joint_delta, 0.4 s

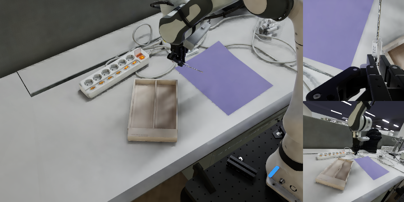R joints 6 25 -2 -119 -8 139 -11, 563 10 111, -8 -12 -99, -35 93 -8, 13. Camera -228 680 1115, 53 -35 -77, -56 -83 0

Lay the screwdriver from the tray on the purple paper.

R471474473458576537608487
